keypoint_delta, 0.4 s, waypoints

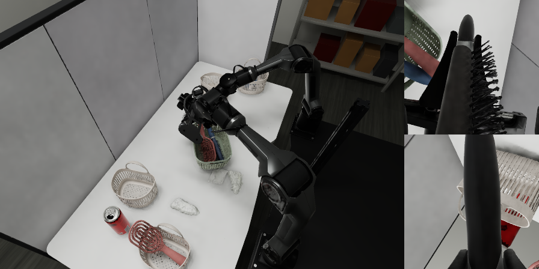R -59 696 601, -71 51 -48, 70 53 -48, 18. L -28 598 555, -24 79 56, -80 -49 35, 76. Camera 897, 0 79 61, 100 0 0

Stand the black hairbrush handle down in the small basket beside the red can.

R500500500512510492488491509 L498506510495493504500500502
